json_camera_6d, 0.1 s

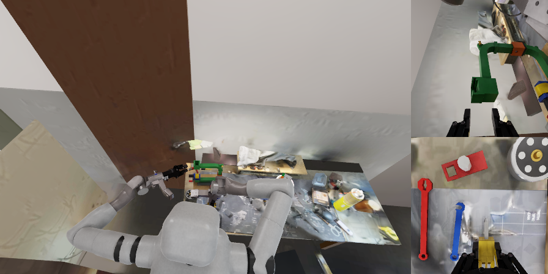R 28 433 1160, -17 64 75, 6 -75 66, 23. L -119 188 1079, 89 -26 38, -6 75 66, 32. Camera 1193, 2 -65 -76
{"right": {"position": [0.028, 0.433, 1.160], "rotation": [-0.983, -0.161, -0.090, 0.063, -0.751, 0.658], "gripper": 0.023}, "left": {"position": [-0.119, 0.188, 1.079], "rotation": [0.457, 0.612, -0.646, -0.063, 0.747, 0.662], "gripper": 0.032}}

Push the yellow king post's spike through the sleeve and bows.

{"right": {"position": [0.027, 0.417, 1.143], "rotation": [-0.982, -0.162, -0.095, 0.061, -0.755, 0.653], "gripper": 0.009}, "left": {"position": [-0.119, 0.188, 1.079], "rotation": [0.457, 0.612, -0.645, -0.063, 0.746, 0.663], "gripper": 0.032}}
